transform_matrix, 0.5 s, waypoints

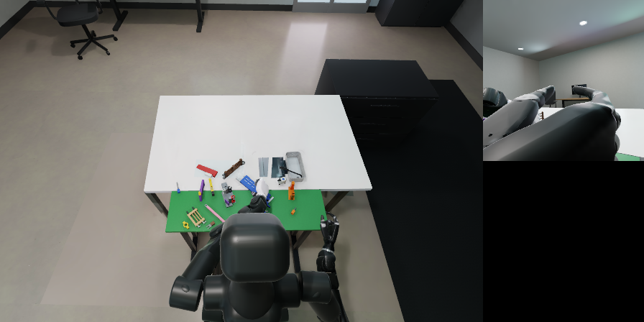R 317 -379 169, 78 41 47, 50 -87 -6, 24, tips 2 91 167, 2 135 185, -10 96 122, -27 101 119, -48 106 117. L 546 -79 12, 45 46 -77, 70 -71 -1, 55, tips -5 91 166, -4 161 173, 7 110 114, 24 113 115, 42 111 114. Camera -88 40 1249, 56 -3 -83, -4 -100 1
right matrix: -0.386 0.495 0.778 0.317 -0.282 -0.867 0.412 -0.379 0.878 -0.061 0.475 0.169; gripper: 0.024; thumb: 0.002 0.091 0.167; index: 0.002 0.135 0.185; middle: -0.010 0.096 0.122; ring: -0.027 0.101 0.119; little: -0.048 0.106 0.117
left matrix: 0.554 0.700 0.450 0.546 0.531 -0.714 0.457 -0.079 0.642 -0.014 -0.767 0.012; gripper: 0.055; thumb: -0.005 0.091 0.166; index: -0.004 0.161 0.173; middle: 0.007 0.110 0.114; ring: 0.024 0.113 0.115; little: 0.042 0.111 0.114

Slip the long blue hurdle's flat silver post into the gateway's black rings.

right matrix: -0.387 0.494 0.778 0.317 -0.283 -0.867 0.410 -0.379 0.878 -0.061 0.476 0.169; gripper: 0.028; index: 0.002 0.134 0.185
left matrix: 0.555 0.698 0.452 0.545 0.528 -0.716 0.457 -0.081 0.643 -0.015 -0.766 0.009; gripper: 0.010
